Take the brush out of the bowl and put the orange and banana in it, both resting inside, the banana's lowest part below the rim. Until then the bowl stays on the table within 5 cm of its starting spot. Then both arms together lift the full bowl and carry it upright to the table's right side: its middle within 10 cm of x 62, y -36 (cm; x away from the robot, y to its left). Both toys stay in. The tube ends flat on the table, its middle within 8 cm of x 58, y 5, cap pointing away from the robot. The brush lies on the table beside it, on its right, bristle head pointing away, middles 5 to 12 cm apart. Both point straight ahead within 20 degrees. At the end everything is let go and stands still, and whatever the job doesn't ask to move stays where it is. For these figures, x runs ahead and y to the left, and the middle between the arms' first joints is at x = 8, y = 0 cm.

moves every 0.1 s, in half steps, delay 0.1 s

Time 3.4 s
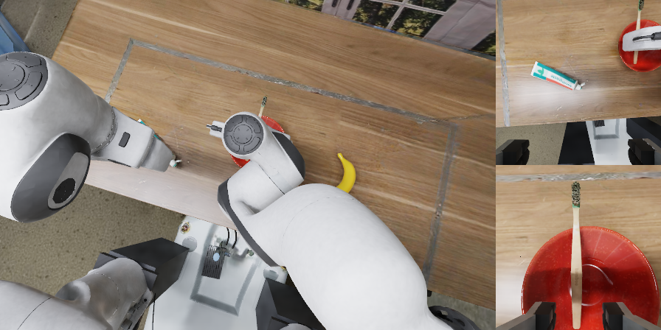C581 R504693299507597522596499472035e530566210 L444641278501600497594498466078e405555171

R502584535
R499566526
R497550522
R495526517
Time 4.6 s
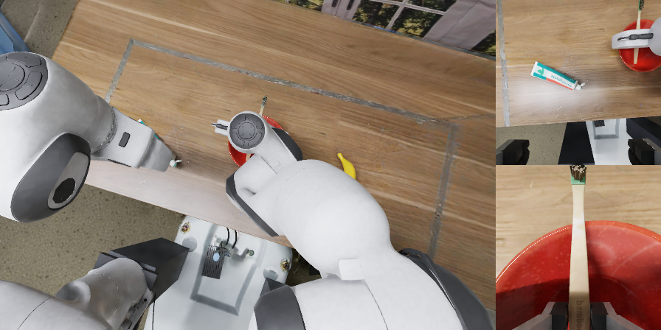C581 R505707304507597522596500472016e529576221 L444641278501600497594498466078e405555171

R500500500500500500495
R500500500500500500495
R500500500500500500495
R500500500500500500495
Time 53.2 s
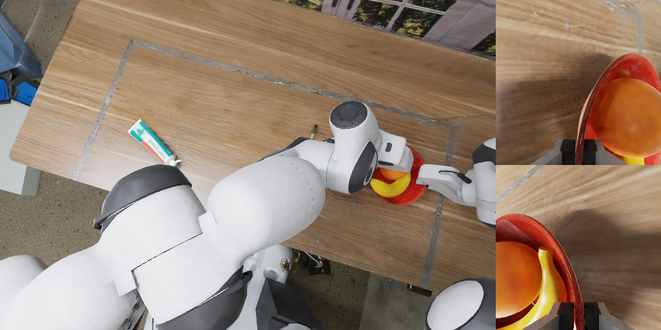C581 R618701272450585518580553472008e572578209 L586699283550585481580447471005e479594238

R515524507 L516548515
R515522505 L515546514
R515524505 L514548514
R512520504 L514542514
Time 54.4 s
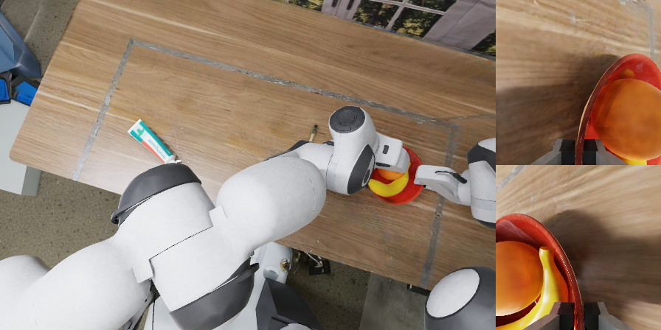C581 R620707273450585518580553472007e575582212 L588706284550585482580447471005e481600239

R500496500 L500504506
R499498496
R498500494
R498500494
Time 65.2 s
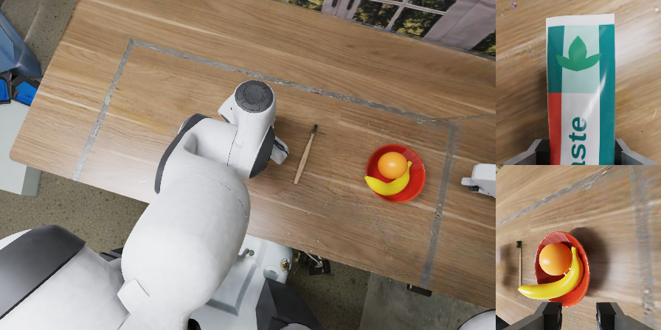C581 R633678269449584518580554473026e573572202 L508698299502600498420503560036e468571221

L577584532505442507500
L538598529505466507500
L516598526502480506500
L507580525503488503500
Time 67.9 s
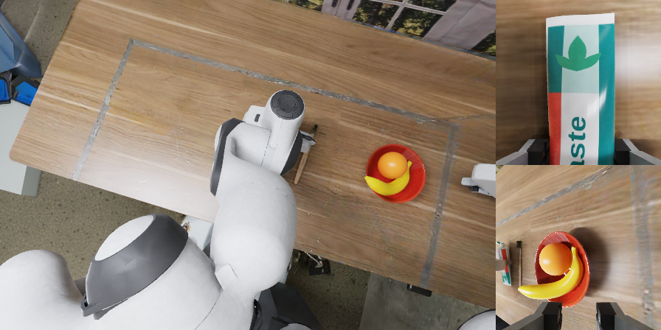C581 R633678269449584518580554473026e573572202 L521715304499600500406499533055e482589223

L497498497
L497502497
L496502495
L496502495
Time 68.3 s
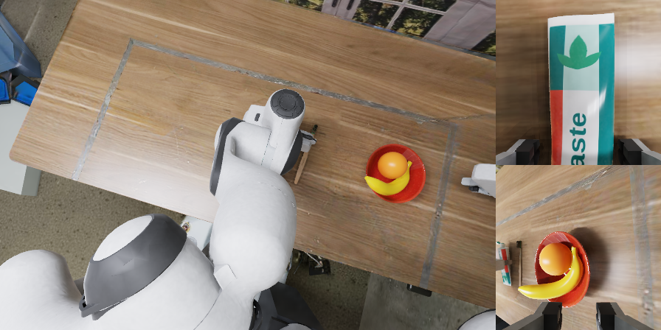C581 R633678269449584518580554473026e573572202 L521715304500600500406500533061e482588223

L496502495
L499478496
L499452498
L501412497
L498382494
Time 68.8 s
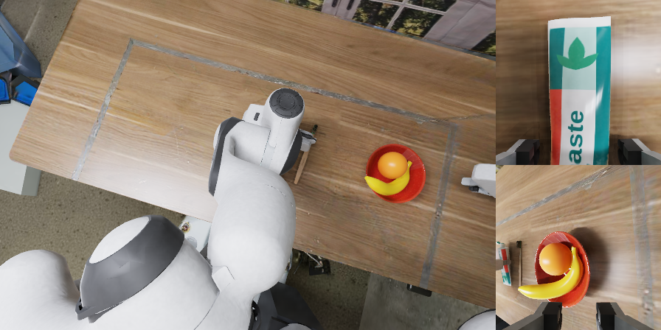C581 R633678269449584518580554473026e573572202 L521712305500600501406500533061e481586223

L496362489
L495356485
L492372484
L490392484
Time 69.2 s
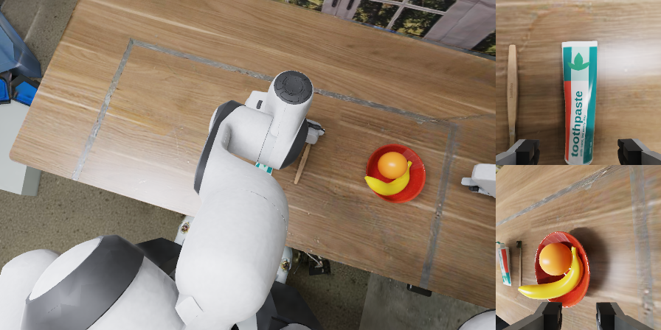C581 R633678269449584518580554473026e573572202 L522693305501600502406500533061e475577218

L488434485
L489468487
L492492488
L493500492498500507500
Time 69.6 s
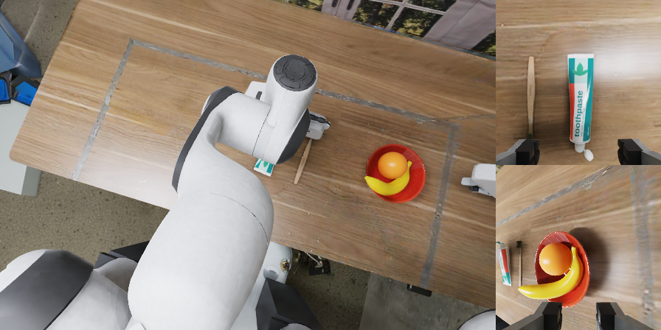C581 R633678269449584518580554473026e573572202 L521682305502600501406502533061e469570216

L496500495498500507500
L497498499
hold
L501498504
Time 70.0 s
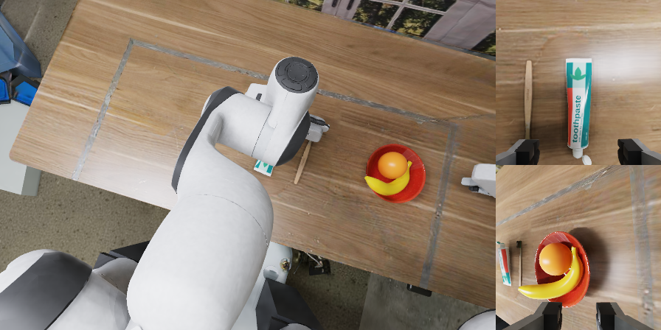C581 R633678269449584518580554473026e573572202 L520683303500600500406500533061e469570216

L501498504
L503498503
L503498503
L505500502
L503500503
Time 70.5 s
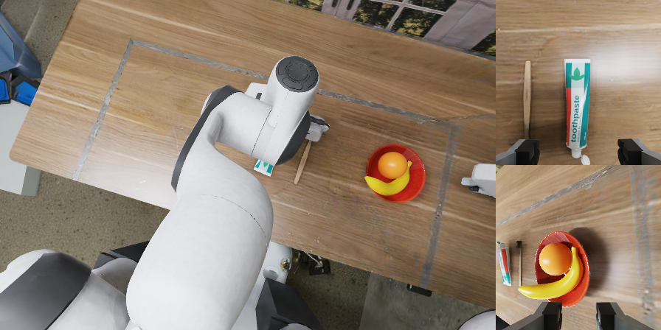C581 R633678269449584518580554473026e573572202 L520682303499600499406500533061e469570216

hold
hold
hold
hold
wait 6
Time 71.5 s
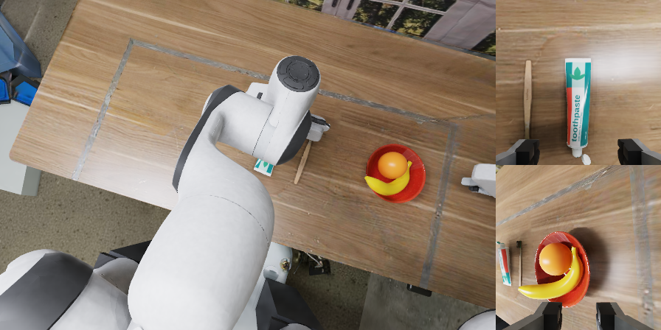C581 R633678269449584518580554473026e573572202 L521682303499600500406499533061e469570216

hold
hold
hold
hold
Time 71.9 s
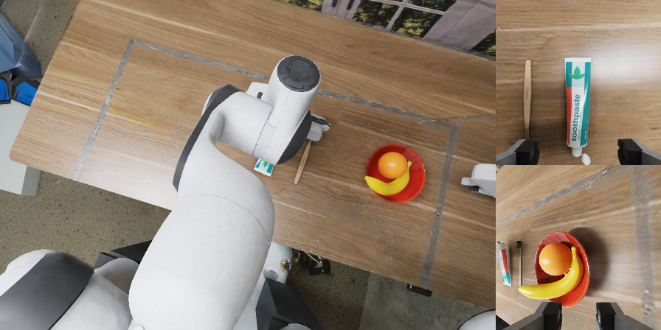C581 R633678269449584518580554473026e573572202 L521682304499600500406499533061e469570216

done
